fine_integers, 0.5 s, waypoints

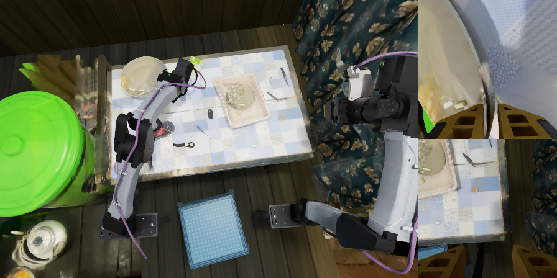R 276 -357 313, 46 0 -89, 0 -100 0, 34. L 541 181 38, 46 49 -74, -46 -57 -67, 7. Camera 32 5 876, 31 -1 -95, -6 -100 -1
27607,-35710,31309,30507,76,7344,3432,54136,18076,3829,-22864,8350,-3749,706

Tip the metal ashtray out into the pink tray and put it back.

27592,-35715,31284,30513,84,7339,3480,53372,18497,5928,-22647,8961,-3391,0
